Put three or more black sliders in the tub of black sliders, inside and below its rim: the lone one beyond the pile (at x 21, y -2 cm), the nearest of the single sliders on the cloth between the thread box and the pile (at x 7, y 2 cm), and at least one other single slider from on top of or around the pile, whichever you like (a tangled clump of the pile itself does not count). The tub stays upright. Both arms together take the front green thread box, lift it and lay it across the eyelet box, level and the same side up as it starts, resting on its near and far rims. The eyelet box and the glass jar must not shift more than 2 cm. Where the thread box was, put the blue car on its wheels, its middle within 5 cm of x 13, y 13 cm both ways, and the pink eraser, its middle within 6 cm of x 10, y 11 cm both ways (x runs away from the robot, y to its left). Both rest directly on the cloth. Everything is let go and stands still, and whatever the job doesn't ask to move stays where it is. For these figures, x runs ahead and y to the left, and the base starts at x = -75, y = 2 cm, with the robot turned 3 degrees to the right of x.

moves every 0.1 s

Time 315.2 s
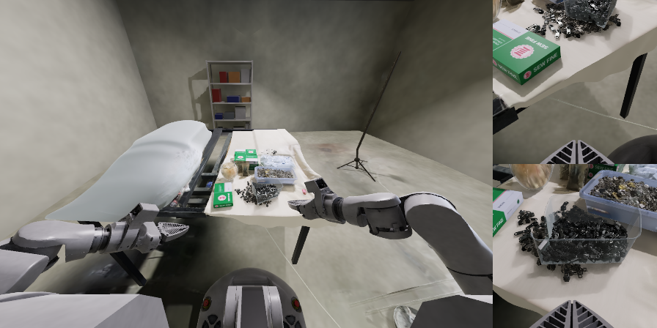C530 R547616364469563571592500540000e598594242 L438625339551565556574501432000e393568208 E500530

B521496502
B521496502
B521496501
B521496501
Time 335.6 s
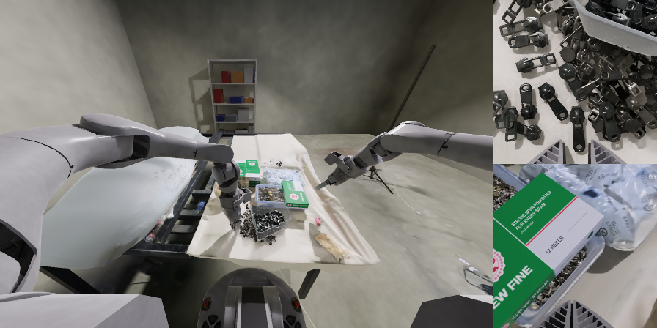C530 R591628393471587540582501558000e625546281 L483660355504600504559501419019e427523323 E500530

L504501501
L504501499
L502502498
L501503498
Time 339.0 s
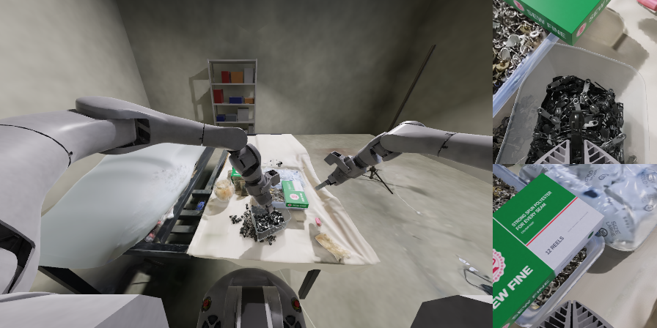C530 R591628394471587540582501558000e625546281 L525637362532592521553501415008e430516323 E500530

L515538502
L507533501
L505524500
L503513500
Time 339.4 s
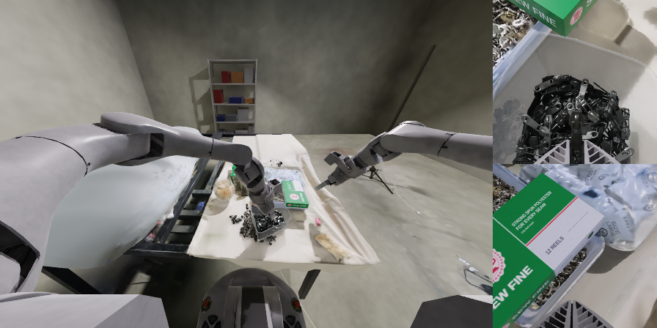C530 R591628394471587540582501558000e625546281 L528648362532592521552501415008e435523325 E500530

L502505500e500509501
Le499506500
L499502500
L498501501
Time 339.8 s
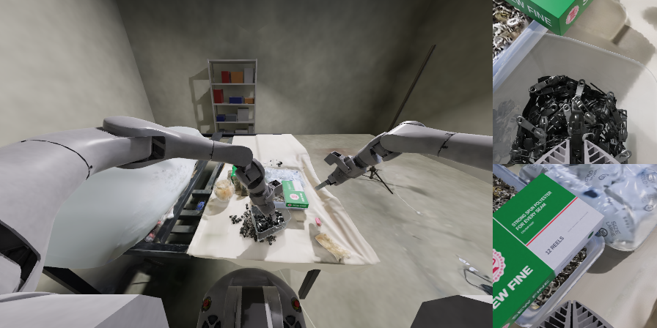C530 R591628394471587540582501558000e625546281 L529649362533592520552500415008e435524325 E500530

L498501501
hold
hold
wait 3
L501499501500500500515
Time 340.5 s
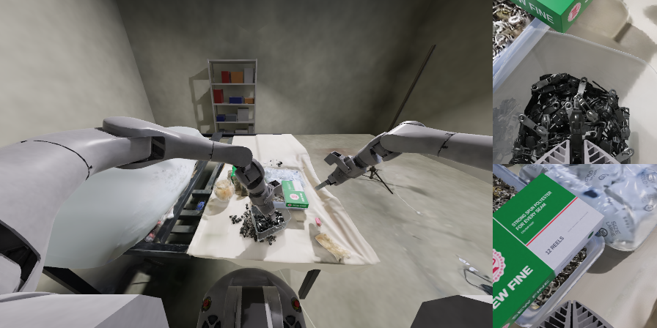C530 R591628394471587540582501558000e625546281 L528649362532592521552501415009e434525325 E500530

L501499501500500500515
L501500501500500500513
L500500500
hold
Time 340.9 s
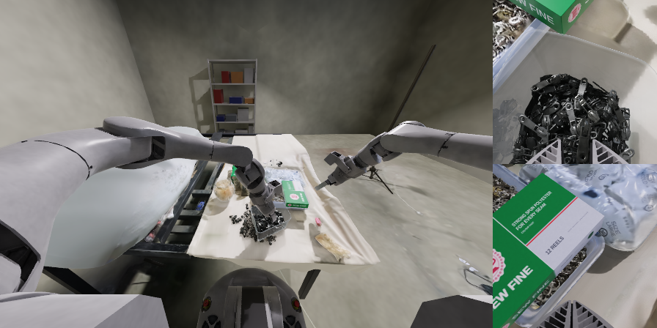C530 R591628394471587540582501558000e625546281 L528649362532592521552501415022e435525325 E500530

hold
hold
L498490499500498500500
L496481498500496500500
L489467497500492500500
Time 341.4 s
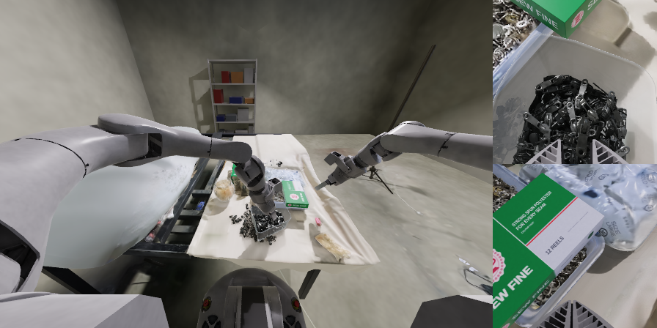C530 R591628394471587540582501558000e625546281 L527644361531593522556501417022e432522324 E500530

L482457496499489500500
L465467499500483500500
L451482502500478501500
L439494500499474501496
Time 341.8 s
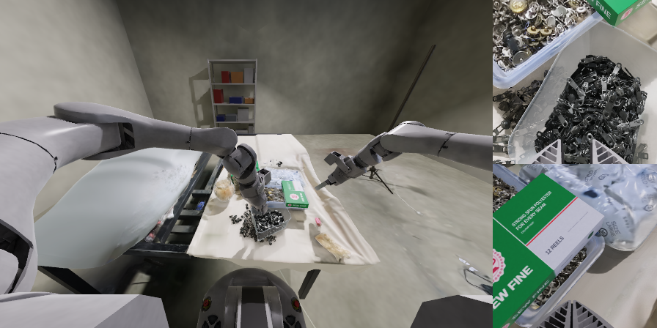C530 R591628394471587540582501558000e625546281 L511633360523593528575501434021e420517320 E500530

L434498501499472500500
L440508500495474501500
L448515500492477503500
L469529500487486506500e517495509
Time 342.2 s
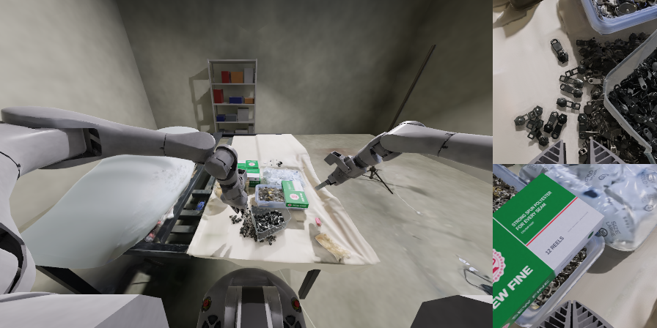C530 R591628394471587540582501558000e625546281 L489638359510596525593500463018e410518315 E500530

L486542499483494507500e544497522
L499530504487499505500
L501522501490501504500
L501514497494501502500e523499508
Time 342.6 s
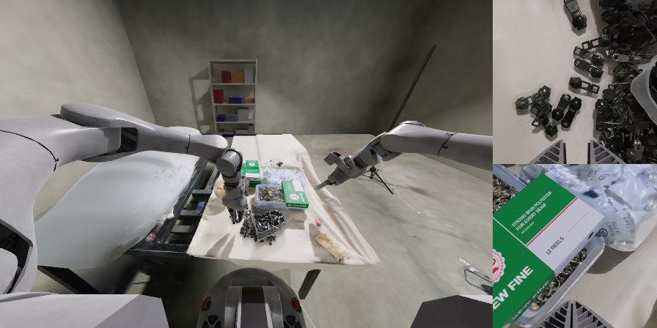C530 R591628394471587540582501558000e625546281 L487650360502600509594501465018e423518322 E500530

L501506497e511496503
L502498502
L502499501
hold
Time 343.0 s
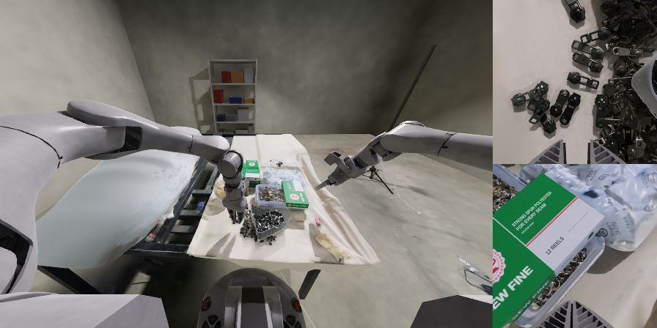C530 R591628394471587540582501558000e625546281 L487650360502600508593501464018e425517322 E500530

hold
hold
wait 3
L499500502500504500500
L499500503500510501500
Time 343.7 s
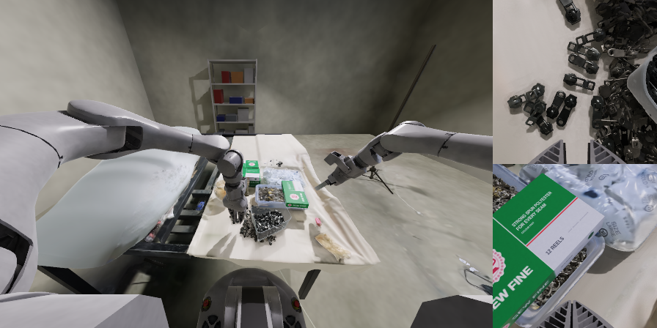C530 R591628394471587540582501558000e625546281 L487650360503600507592500461018e426517322 E500530

L498501506500515501500e513493502
L500500507500518500500e513494503
L498499509501522501500
L499500508500525501500
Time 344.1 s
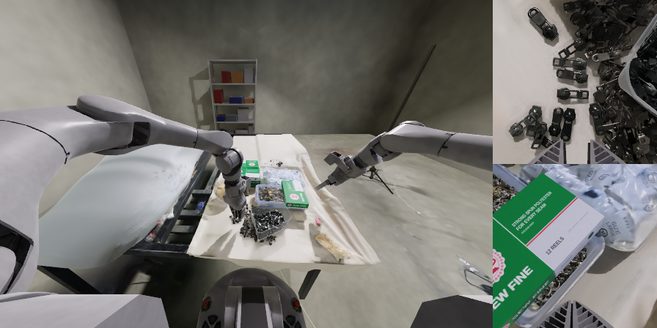C530 R591628394471587540582501558000e625546281 L487650363505600508581501441018e430515323 E500530

L499502506499526502500
L498503505499525502500
L498503505499525501500
L498503505499525501500
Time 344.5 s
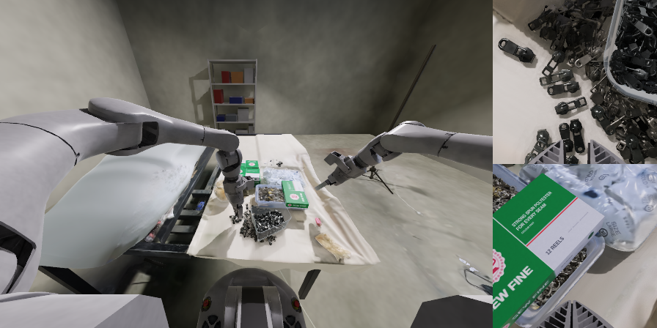C530 R591628394471587540582501558000e625546281 L487650367506600506553502415018e434516324 E500530

L500502505500526501500
L502500508500526500500
L503498510500526500500e513488499
L503498512501526500500
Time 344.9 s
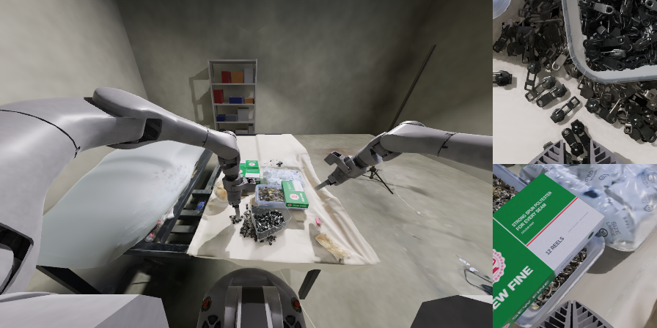C530 R591628394471587540582501558000e625546281 L486652370506600501513500401018e438513324 E500530

L503498512502526500500
L502498512501526500500
L502499511500526500500
L502499511501526500500
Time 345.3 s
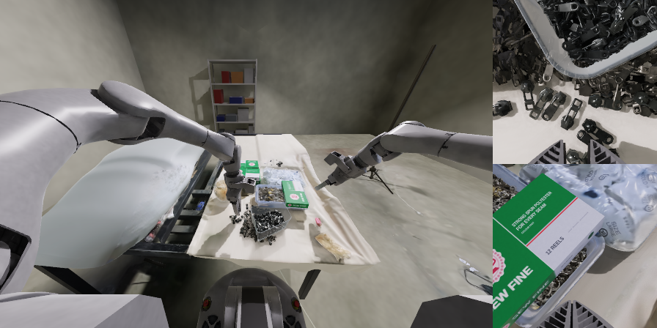C530 R591628394471587540582501558000e625546281 L486652374506600500476501403018e442511324 E500530

L501500511501526500500
L501500510500525500500
L501501508500521500500
L500503506500518501500
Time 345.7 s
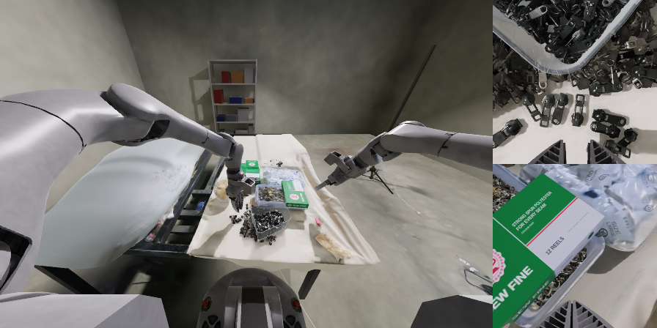C530 R591628394471587540582501558000e625546281 L487651378506600498448502415018e444513324 E500530

L499505505500515501500e501511503
L500506503500512500500e499511502
L500511500500506500500
L499514500500503500500
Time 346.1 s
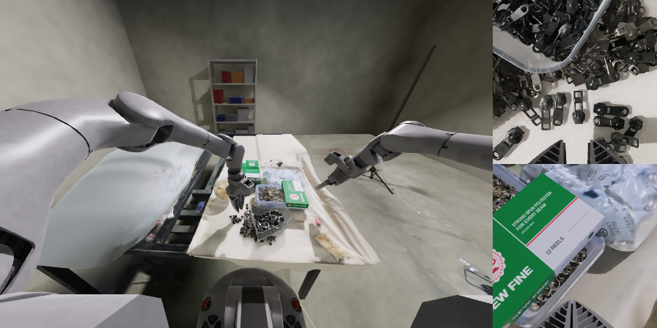C530 R591628394471587540582501558000e625546281 L487653379505600498435502424018e445516325 E500530

L499511500
L498506500
L499503501
L499503501
L499503501
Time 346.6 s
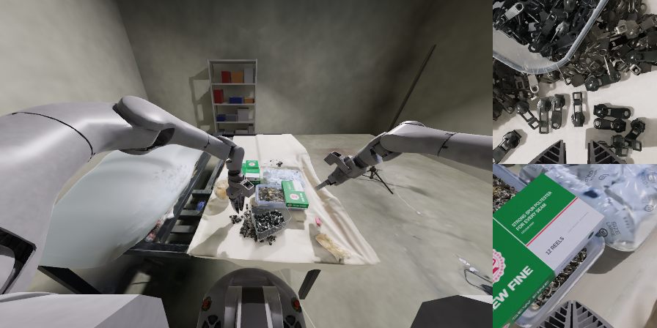C530 R591628394471587540582501558000e625546281 L487655379505600497434502425018e446518325 E500530

L499502501
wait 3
L500502499
L501504498
L501505497
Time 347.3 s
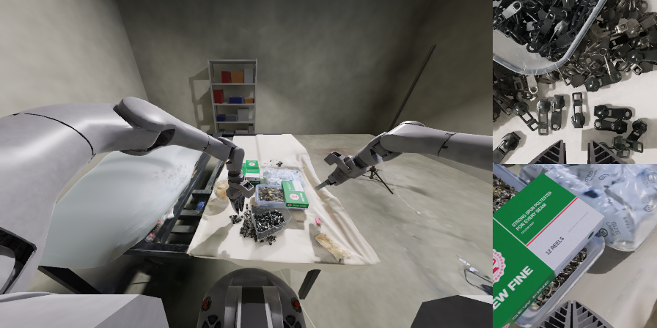C530 R591628394471587540582501558000e625546281 L487656379506600498434502425018e446518325 E500530

L501505497
L501504498
L502504498
L502504498
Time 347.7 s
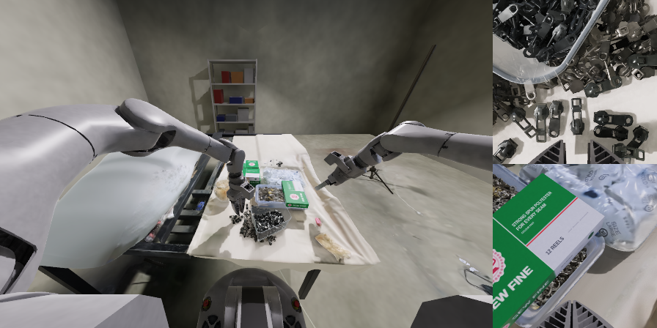C530 R591628394471587540582501558000e625546281 L488657378505600498434502425018e446519325 E500530

L501504498
L501504498
L501504498
L502504498
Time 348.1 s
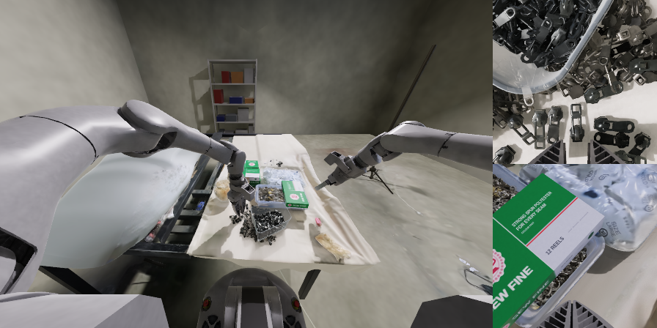C530 R591628394471587540582501558000e625546281 L488659377506600497434502425018e446520325 E500530

L501503499
L501502498
L502502498
L502502498
